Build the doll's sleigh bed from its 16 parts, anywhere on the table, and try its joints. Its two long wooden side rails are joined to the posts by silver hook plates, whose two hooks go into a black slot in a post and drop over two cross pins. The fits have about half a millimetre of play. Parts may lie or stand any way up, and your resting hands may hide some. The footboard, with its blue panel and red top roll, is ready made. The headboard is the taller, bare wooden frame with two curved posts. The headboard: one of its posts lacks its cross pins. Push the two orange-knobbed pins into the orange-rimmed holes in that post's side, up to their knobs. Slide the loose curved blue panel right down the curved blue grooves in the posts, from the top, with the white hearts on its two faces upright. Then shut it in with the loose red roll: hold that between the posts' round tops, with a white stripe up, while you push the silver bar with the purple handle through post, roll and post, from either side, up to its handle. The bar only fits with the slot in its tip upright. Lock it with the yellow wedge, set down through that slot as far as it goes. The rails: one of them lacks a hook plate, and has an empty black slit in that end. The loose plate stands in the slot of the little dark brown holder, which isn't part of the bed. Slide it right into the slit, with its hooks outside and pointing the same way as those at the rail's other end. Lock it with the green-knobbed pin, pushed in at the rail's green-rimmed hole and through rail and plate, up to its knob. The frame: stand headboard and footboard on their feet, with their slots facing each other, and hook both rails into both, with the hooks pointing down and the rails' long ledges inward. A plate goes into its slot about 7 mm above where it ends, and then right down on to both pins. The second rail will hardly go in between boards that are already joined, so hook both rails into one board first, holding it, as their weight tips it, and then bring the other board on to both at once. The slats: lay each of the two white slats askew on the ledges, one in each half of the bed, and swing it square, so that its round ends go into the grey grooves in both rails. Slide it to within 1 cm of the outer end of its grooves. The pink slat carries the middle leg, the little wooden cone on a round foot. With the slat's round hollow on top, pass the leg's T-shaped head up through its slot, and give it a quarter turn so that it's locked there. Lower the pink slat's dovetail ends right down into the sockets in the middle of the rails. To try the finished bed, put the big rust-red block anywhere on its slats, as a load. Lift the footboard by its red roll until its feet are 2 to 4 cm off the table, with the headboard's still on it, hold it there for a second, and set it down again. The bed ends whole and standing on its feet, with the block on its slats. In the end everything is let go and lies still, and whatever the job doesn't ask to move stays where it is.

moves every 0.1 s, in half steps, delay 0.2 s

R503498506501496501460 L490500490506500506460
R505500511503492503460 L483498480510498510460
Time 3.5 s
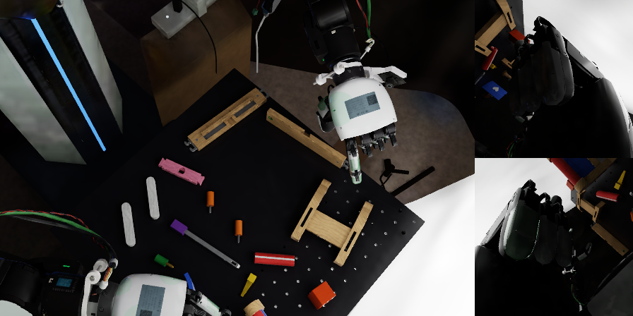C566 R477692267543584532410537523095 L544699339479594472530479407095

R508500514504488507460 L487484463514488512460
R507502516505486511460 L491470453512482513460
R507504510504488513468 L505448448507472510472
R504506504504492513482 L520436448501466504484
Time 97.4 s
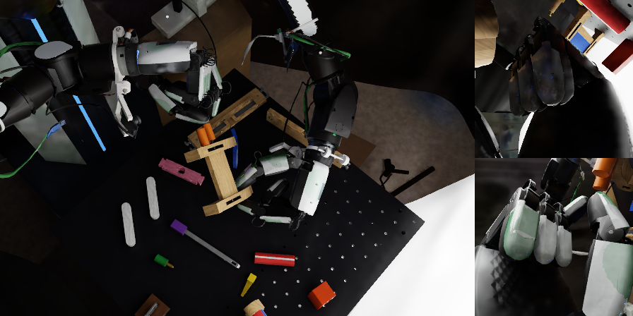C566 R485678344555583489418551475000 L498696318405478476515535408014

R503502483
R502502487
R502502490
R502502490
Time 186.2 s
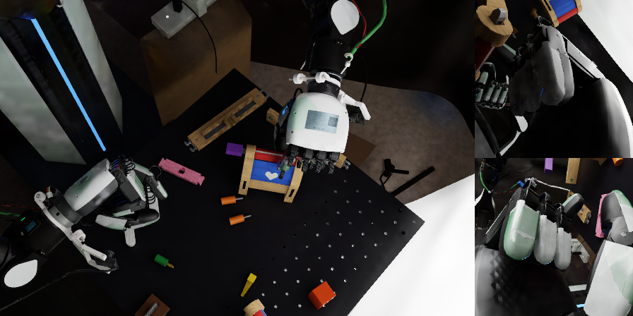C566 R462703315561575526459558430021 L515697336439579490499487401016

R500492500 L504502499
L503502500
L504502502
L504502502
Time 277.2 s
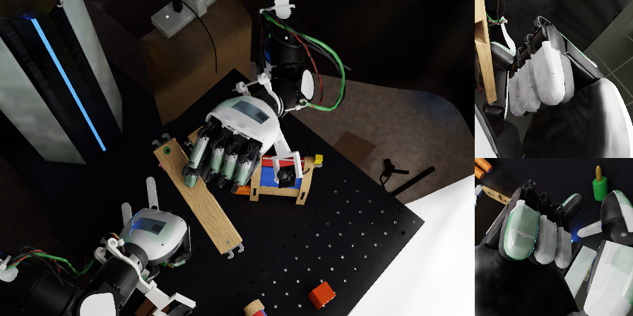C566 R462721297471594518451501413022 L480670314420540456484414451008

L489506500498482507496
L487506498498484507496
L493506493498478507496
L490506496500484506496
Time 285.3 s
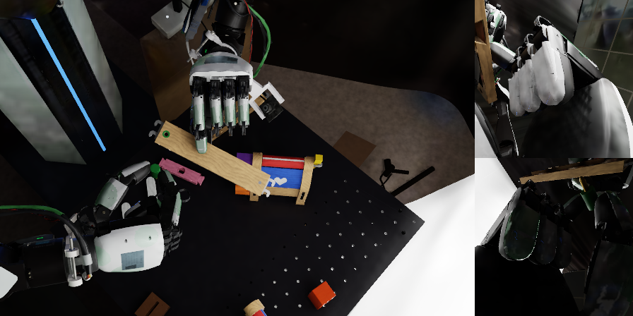C566 R467666316539469587410468529012 L482672328454536419510411456008

R508460520535510505500
R503472511523506503500
R502480514517504503500
R507480513518506502500
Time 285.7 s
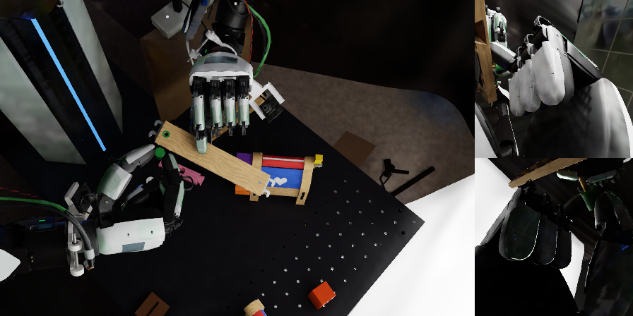C566 R469660320547452574414456526012 L482672328454536419510411455008

R505480514518506502500
R502490517510502502500
R502496514
R503496511
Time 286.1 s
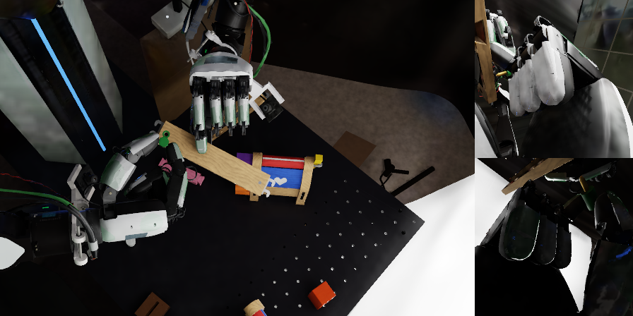C566 R470658322551446567416451524012 L482672328454536419510411455008

R503498511
R502498514503500500500
R502498514
R501496507
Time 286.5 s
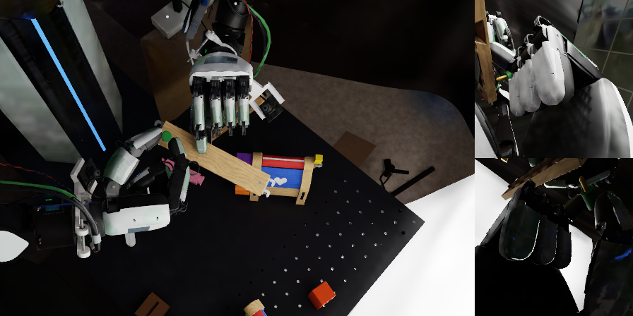C566 R471658325552446566417450525011 L482672328454536419510411455008

R499494501
R499494499
R497494497
R497494497
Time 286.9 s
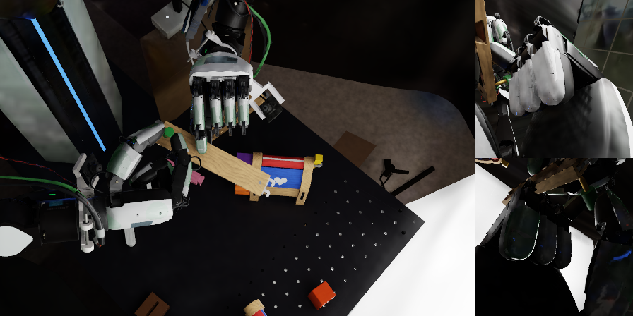C566 R472659326552446566417450524011 L482672328454536419510411455008

R497492497
R499494496
R499496499
hold
hold
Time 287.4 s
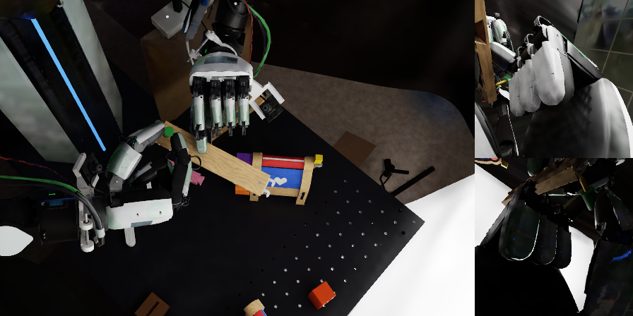C566 R472659327552445566417449524011 L482672328454536419510411455008

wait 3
R499502501500500497500
R496504504497500494500
R496506504497500494500
R496506504496502496500
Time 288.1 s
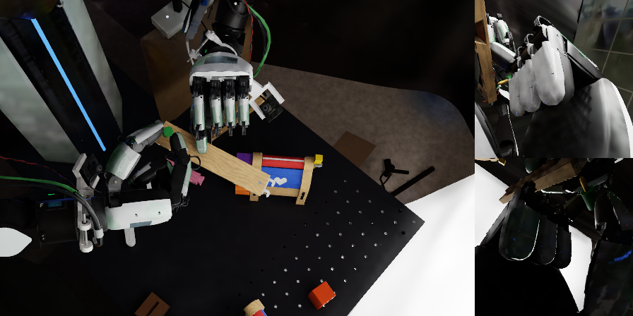C566 R471658326551445566416451524011 L482672328454536419510411455008

R497504503
R497502503
hold
hold
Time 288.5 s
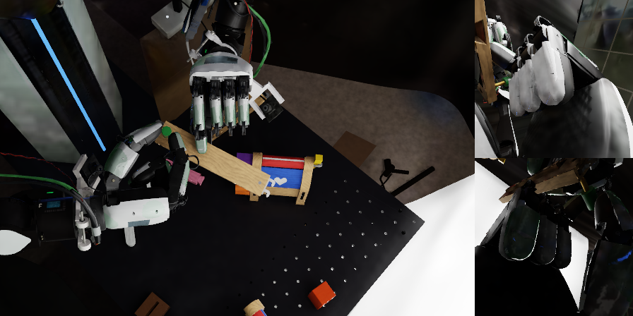C566 R471659327550445567415454526011 L482672328454536419510411455008

hold
R501504499
R503508497
R501510499
R500510500
R498510504
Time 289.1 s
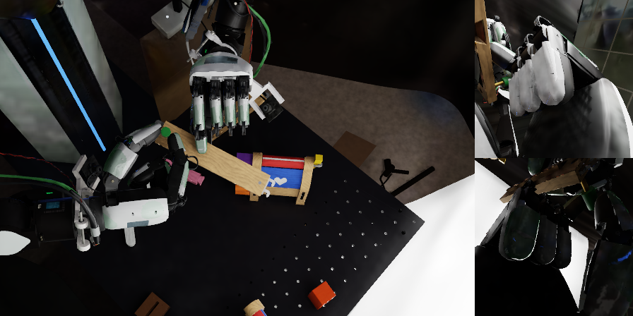C566 R471660327550445567415454526011 L482672328454536419510411455008

R497510508
R498510510
R498512510
R501508507
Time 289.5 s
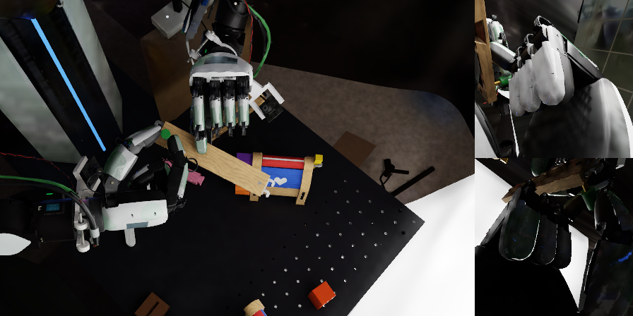C566 R470661327550445566415455527011 L482672328454536419510411455008

R501506504
R501504504
hold
hold
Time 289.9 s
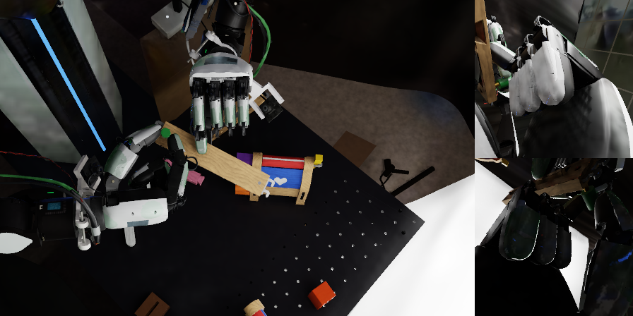C566 R470662328550445566415454526011 L482673328454536419510411455008

hold
R503504503
R503506503
R501508504
R500510506
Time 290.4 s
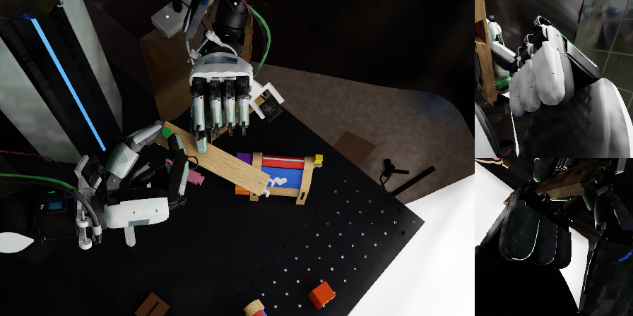C566 R470662328550445567415454526011 L482673328454536419510411455008

R498508504
R498508504
R498508504
R500506506
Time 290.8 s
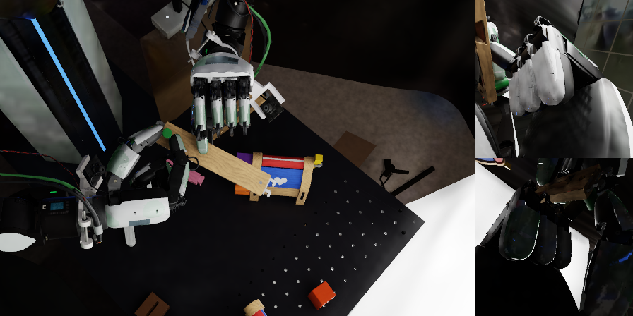C566 R470664328551445566415454527011 L483673328454536419510411455008

R500504506
R498504504
R498504504
R498502504
